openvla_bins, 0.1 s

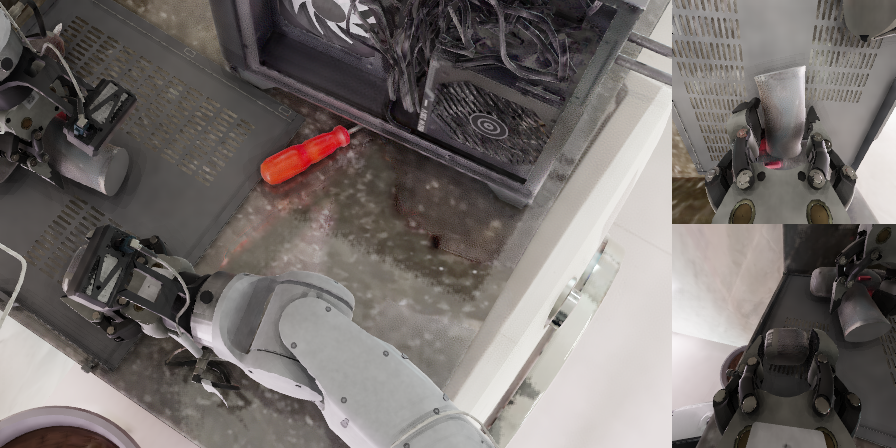R -253 49 851, -91 -21 35, 33 -88 33, 58. L -280 -74 909, 29 49 82, -50 81 -31, 57. Camera 861, 0 -34 -94

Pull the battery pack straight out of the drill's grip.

128 129 130 128 128 128 36 128 129 130 128 128 128 34
